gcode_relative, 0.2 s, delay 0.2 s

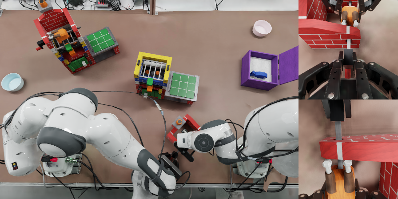R 54 -201 33, 16 -6 -98, 69 72 7, 45. L -39 -108 38, 58 -51 -64, -69 -73 -4, 19. Camera -68 31 1063, 32 0 -95, 1 -100 0

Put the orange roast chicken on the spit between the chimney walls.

T1 G91 G1 X0.0 Y0.0 Z0.0 A0.0 B0.0 C0.0 S4.8
T2 G91 G1 X-0.6 Y0.3 Z0.3 A0.1 B0.2 C0.0 S0.1
